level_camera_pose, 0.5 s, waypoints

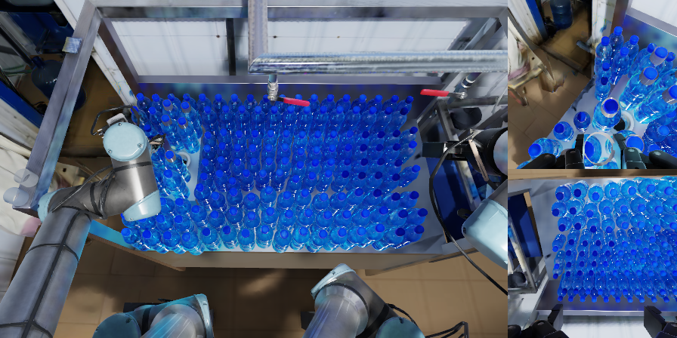R 385 546 283, 3 88 48, -100 2 4, 88. L -329 783 399, -24 90 37, 83 -1 56, 35. Camera 1064, -1 91 41, 100 1 0
R596637321503588548400502504088 L418696350476590537583499556035

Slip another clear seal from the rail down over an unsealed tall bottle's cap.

L414708347473590535578499563000
